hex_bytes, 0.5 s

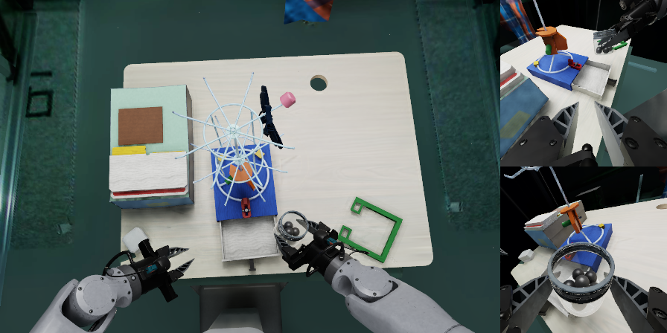R 93 1069 102, -61 53 59, 79 33 51, 70. L -146 1046 37, 64 67 38, 51 1 -86, 24. Camera 1163, 0 97 23, 100 0 0

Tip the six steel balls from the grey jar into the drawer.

7FD6CB83F7FC7979DCA22800800800800800800B28
